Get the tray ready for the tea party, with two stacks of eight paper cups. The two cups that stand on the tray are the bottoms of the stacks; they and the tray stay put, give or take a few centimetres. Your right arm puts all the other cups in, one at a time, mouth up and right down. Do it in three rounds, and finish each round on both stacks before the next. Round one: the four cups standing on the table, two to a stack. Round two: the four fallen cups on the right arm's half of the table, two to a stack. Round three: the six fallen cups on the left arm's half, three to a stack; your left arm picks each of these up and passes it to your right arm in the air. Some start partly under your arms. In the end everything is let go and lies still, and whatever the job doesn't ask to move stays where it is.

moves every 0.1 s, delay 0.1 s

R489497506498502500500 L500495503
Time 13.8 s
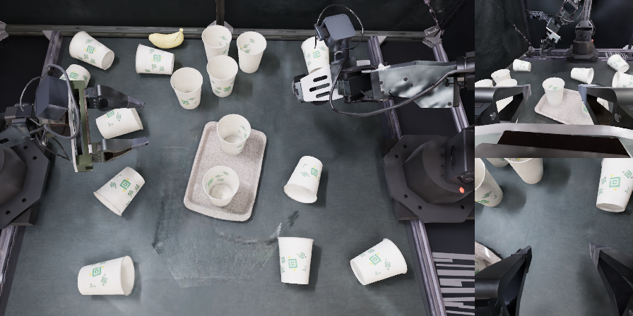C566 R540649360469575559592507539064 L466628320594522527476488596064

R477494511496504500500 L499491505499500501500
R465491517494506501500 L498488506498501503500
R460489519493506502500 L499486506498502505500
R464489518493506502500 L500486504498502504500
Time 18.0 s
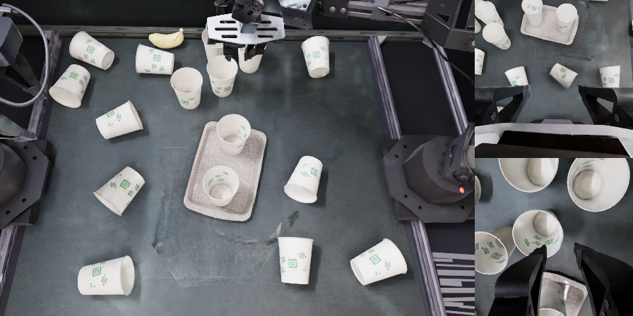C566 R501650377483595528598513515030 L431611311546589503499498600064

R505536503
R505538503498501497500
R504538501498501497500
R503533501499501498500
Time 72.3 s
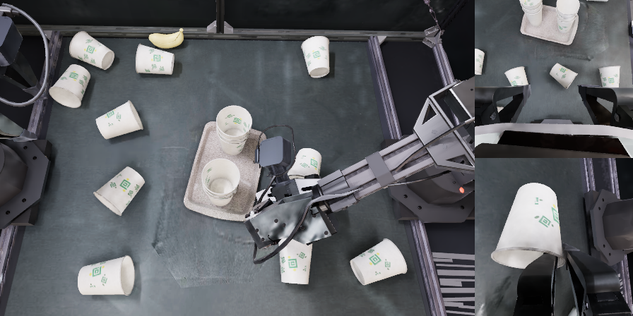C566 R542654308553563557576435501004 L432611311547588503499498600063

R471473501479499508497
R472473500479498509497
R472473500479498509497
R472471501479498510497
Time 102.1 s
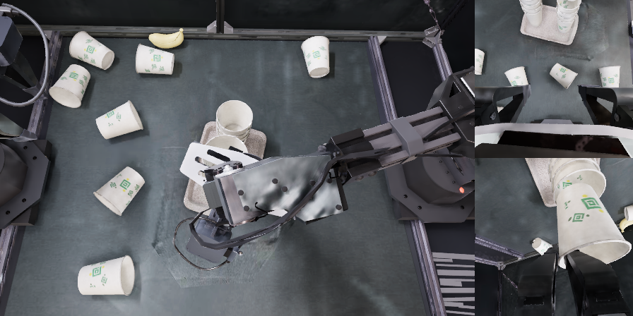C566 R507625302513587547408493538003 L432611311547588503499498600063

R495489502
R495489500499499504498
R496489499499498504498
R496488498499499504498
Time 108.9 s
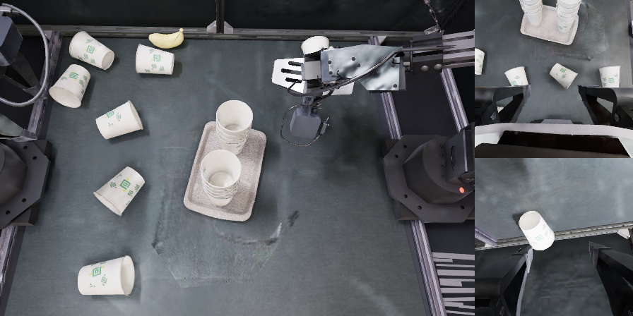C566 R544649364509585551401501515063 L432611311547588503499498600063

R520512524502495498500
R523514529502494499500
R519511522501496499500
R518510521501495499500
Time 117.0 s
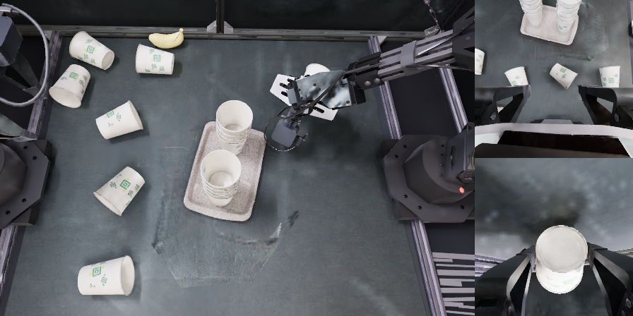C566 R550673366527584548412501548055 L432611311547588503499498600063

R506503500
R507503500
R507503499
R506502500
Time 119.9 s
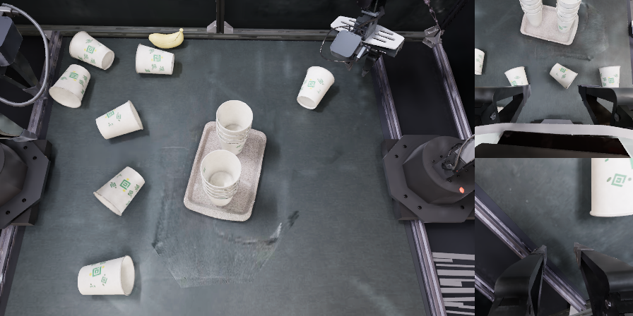C566 R578663376509594467425528560030 L432611311547588503499498600063

R494519512488503509500
R489518510487503511500
R487513509485504513500
R488506508485506514500
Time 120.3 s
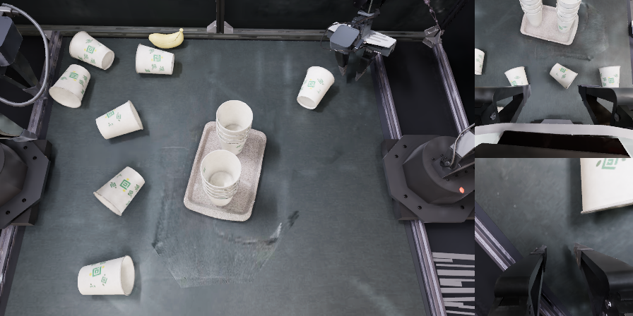C566 R576670379498587451424530558030 L432611311547588503499498600063

R486497506485506515500
R485493505485506515500
R484488506485506516500
R485486506486505517500
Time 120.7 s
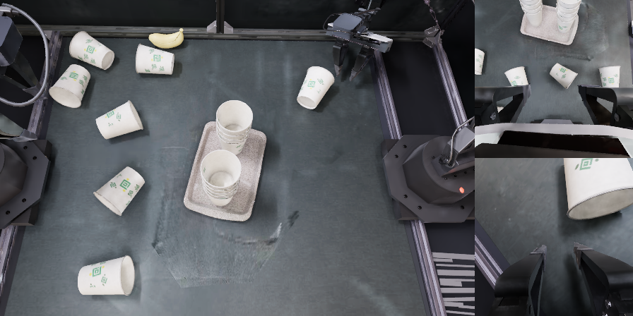C566 R573669379481574436424531558030 L432611311547588503499498600063

R484485502487504518500
R482484500488504518500
R486487501493502513500
R491492502497501507500
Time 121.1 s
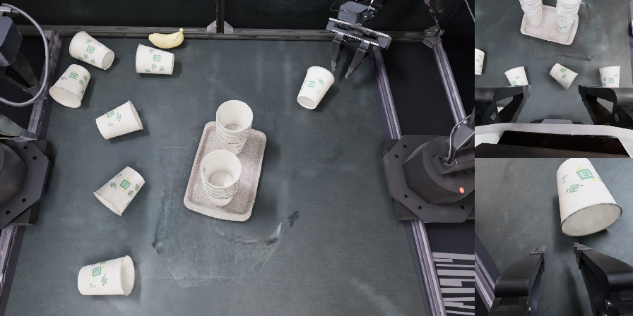C566 R569666378466558426423527557030 L432611311547588503499498600063

R494495504500500504500
R495495504501500503500
R496495505501500503500
R496495504501500503500
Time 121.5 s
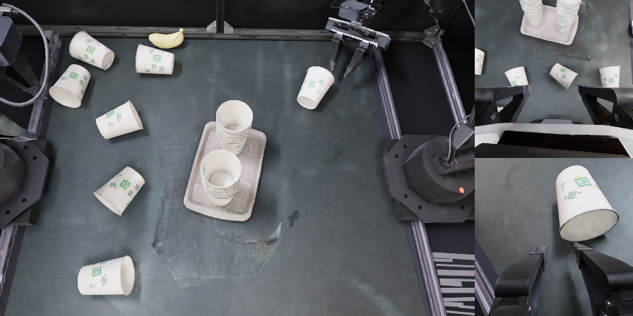C566 R568665378465557426422527557030 L432611311547588503499498600063

R498496503
R498498502
hold
hold
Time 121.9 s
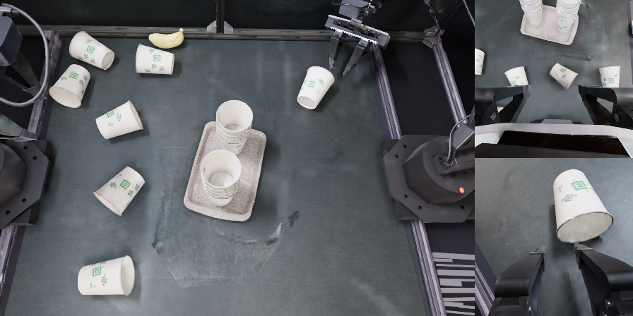C566 R568665379464557426422525557030 L432611311547588503499498600063

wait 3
R497502491500499499500
R493505482499498499500
R490508476
R486509474
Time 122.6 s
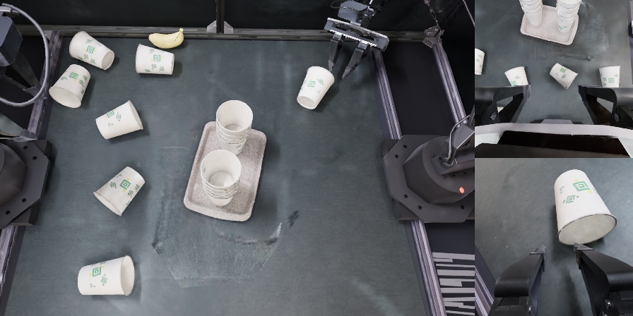C566 R567666376465556425422526556030 L432611311547588503499498600063

R487508479501499500500
R488508484502500500500
R493505489
R496501493
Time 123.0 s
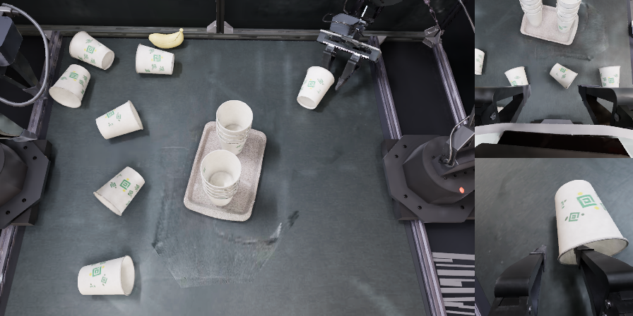C566 R563669371465557426422525557030 L432611311547588503499498600063

R499499495500500500471
R499499495500499500471
R499499496500499500484
R499499495
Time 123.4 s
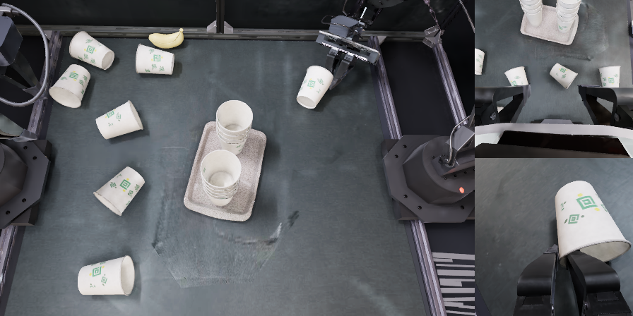C566 R563669370465557426422525557004 L432611311547588503499498600063

R500499496
R500499498
R499492499501500500498 L501509505500498503500
R500483501 L501519510500496506500
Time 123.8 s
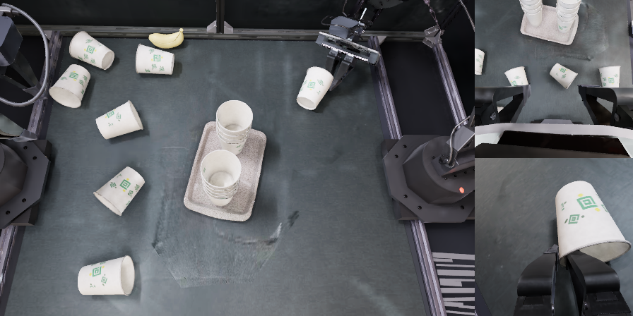C566 R563669370465558426421525557004 L432611311546589503499498600063

R494474500504499499498 L502530517499493509500
R488468497506498497498 L502536520498491510500
R485470496506497497498 L502534518498492509500
R482473494507496496498 L501534518498492509500
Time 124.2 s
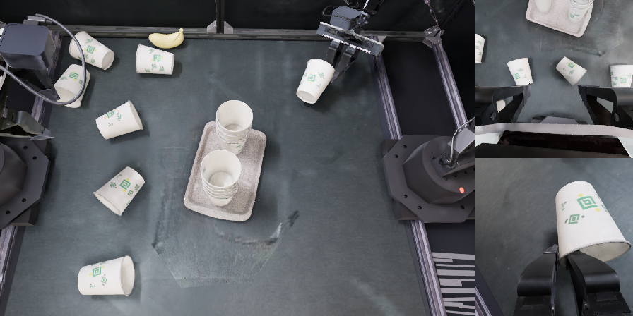C566 R560659369468563429421522556004 L433622317536593505489499599063

R479475494509497494498 L501536519498492509500
R476475495511497493498 L500538521498491510500
R482483498508498495498 L500526514499494506500
R482484499509498496498 L499526514499495506500
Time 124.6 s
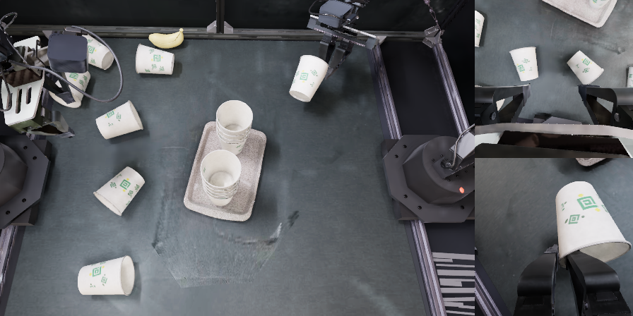C566 R553652365476571434420523555004 L433633324526597505480500598063

R480482499511499494498 L498530517499494506500
R476478498513499493498 L497536522498492508500
R481484499509499496498 L497525515499495505500
R483484498509499496498 L497524515499495505500
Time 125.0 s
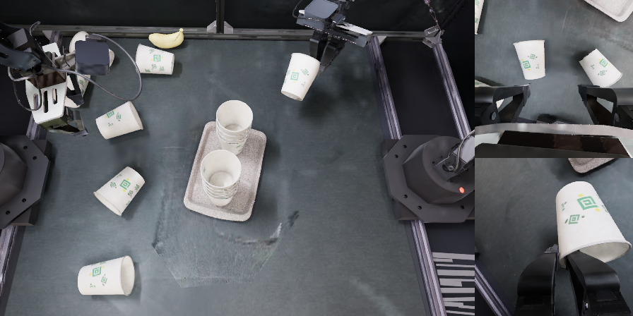C566 R547646362483581443421523556004 L433644330517598505472500596063

R482482499511500495498 L497529517499494506500
R476478496514499494498 L496535521498492507500
R481484498510499496498 L496524515499494505500
R479482495511499496498 L497524513500496502500
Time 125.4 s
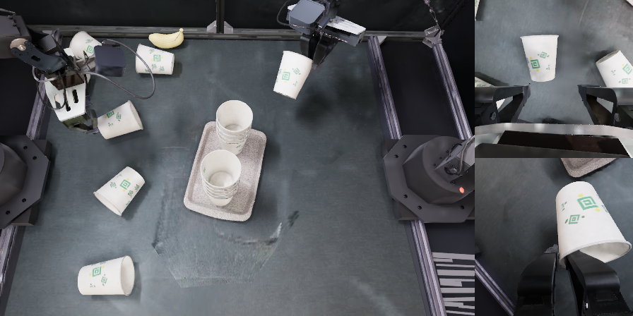C566 R541641359490588454421521558003 L433654336510599504465500594063

R477477494514500494498 L501527514501497501500
R478478493513499495498 L500524513501496501500
R475477488514498495498 L498513507
R475476488516500494498 L497504502
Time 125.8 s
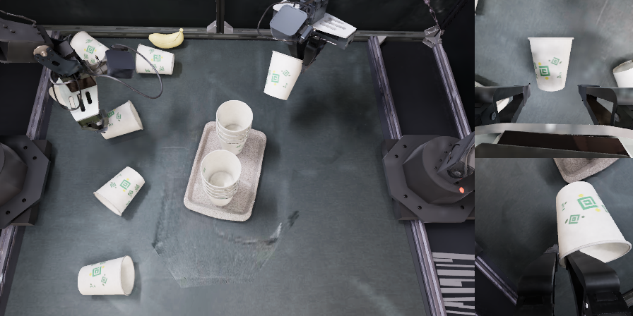C566 R536635355496594466422519560003 L434661340509599505463498593063

R479479491514500495498 L498501500
R477477487515499496498 L497501499
R477475487517500495498 L497501500
R481479489514500497498 L497500500
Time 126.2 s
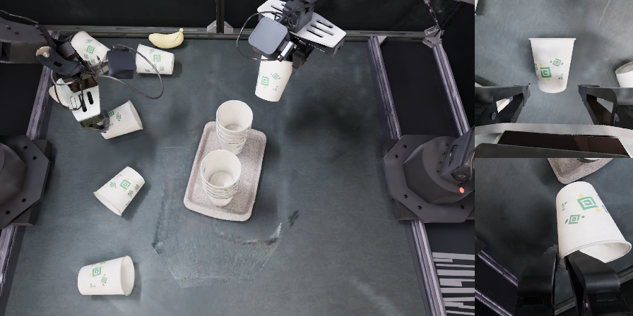C566 R529628350504599483424514563003 L433661340509599505463498593063

R479479486515499496498
R477478484518500495498
R481485489514500496498
R478490484515499495498
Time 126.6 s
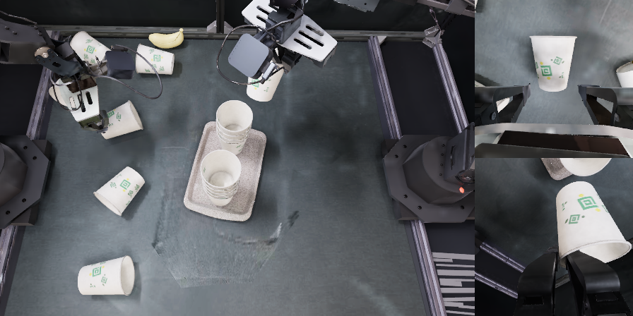C566 R524622342509600501422506562003 L433661340509599506462498593063

R477492484517501494498
R480493487514501496498
R480498485511500496498
R481501490511501496498
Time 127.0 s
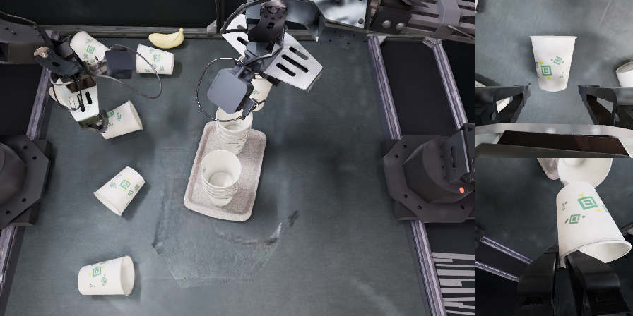C566 R519620336516597517422501563003 L433661340509599506462498593063

R482502491511502496498
R483502490510501497498
R485502492508501499498
R487503496508502499498
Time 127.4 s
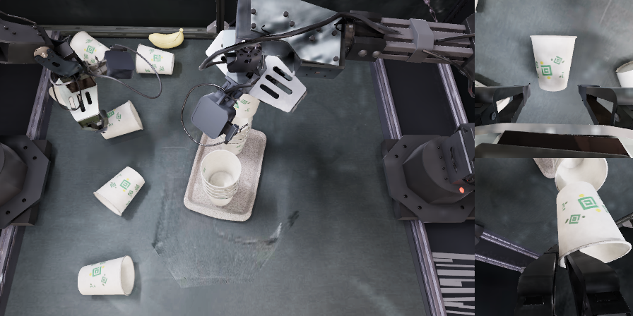C566 R515621332521594527423499563003 L433661340509599506462498593063

R489502498509503499498
R490503498509503498498
R490502497509503498498
R489502497509503499498
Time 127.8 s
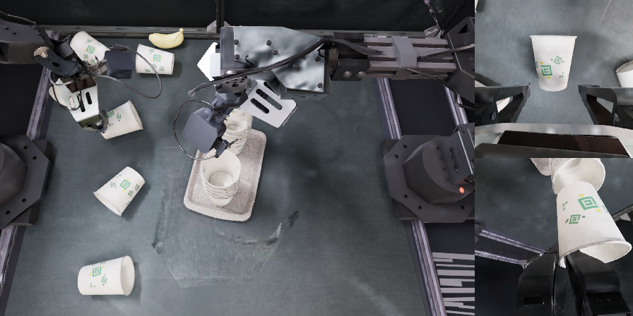C566 R513622330525590535424495565003 L433661340509599506462498593063

R490502499507502500498
R492501501504502501498
R494500503502502501498
R494499503
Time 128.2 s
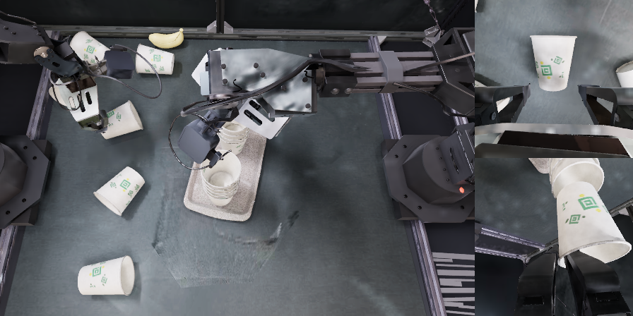C566 R512623329527588539425494565003 L433661340509599506462498593063

R494500504
R494498503502501502498
R496499503
R498500502
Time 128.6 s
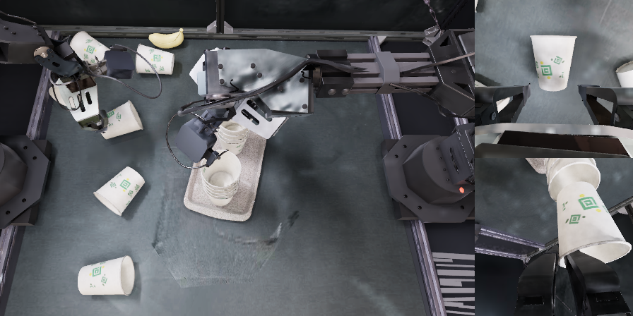C566 R511623330526588540425492566003 L433661340509599506462498593063

hold
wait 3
R501508502499501499498
R503515504498501498498
R504523503498500497498
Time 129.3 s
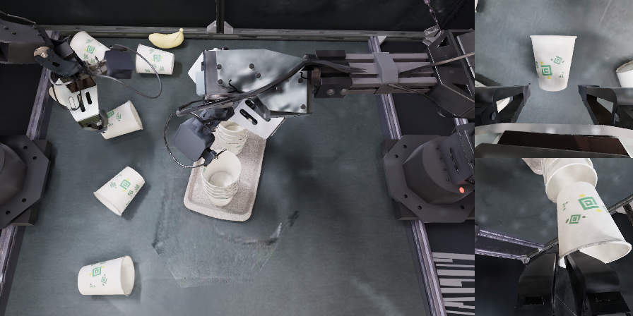C566 R510624330525588540425492566003 L433661340509599506462498593063

R505527502498500497498
R504528500499500497498
R503526500
R504525500
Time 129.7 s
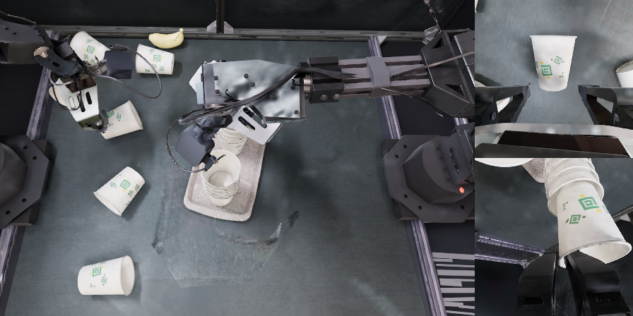C566 R510632330526588539425493566003 L433661340509599506462498593063

R503523500
R503521500
R504520500499500499498
R503515499 L499510498499500501500
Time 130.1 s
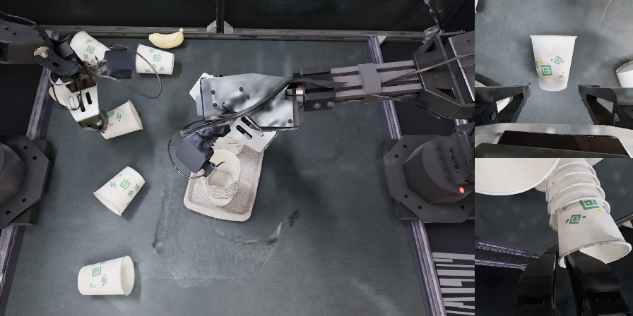C566 R510639330526589539425493566003 L433661340509599506462498593063

R503513500 L497521497498500502500
R504508500 L498526498
R504506501 L501526500
R505505500499501498523 L502523502500501500500
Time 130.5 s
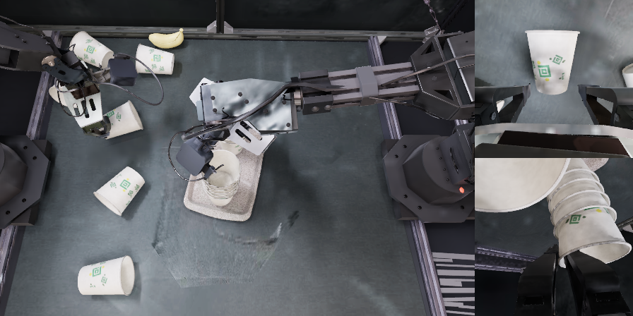C566 R510640330525589538425493566003 L433668340507600504462499593063

R505505500499501499523 L503520502
R505505501500500498516 L504515502501500499500
R505504501 L504512502501500498500
R502494500500500500505 L503507502
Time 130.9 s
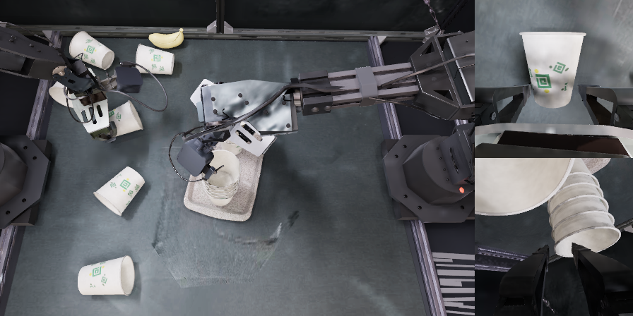C566 R510641330526589538425494566025 L434674341509599506462498593063

R499484501500500501505 L501504500
R497469504499501504500 L499502500500500501483
R494458507498501506500 L499502500500500501483
R495460508498501507500 L500502500500500500490
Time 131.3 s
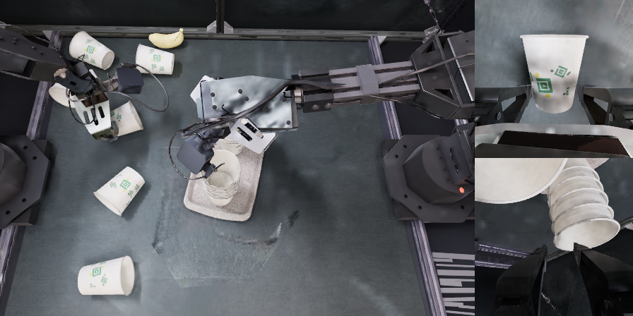C566 R510635331526589537426494567029 L434674341510599506462498593056

R497463516495503510500 L500501500500500500492
R498465523492504512500 L499501500500500501492
R500472521494504510500 L499502499500500501491
R496474522493503513500 L502492501501500499490
